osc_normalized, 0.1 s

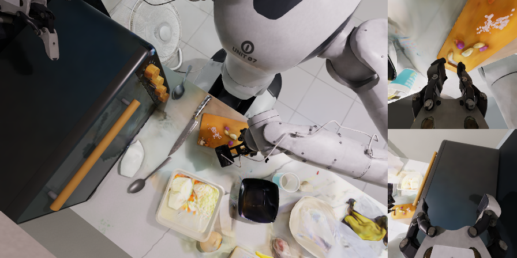R 456 -347 433, 80 20 -56, 26 -97 2, 120. L 281 163 65, 1 0 -100, -57 -82 -1, 25. Camera 448 53 771, -15 -10 -98, -56 83 0

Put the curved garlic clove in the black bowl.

[0.000, 0.000, 0.000, 0.000, 0.000, 0.000, -1.00, -0.005, -0.002, -0.020, -0.003, 0.004, 0.000, 0.61]
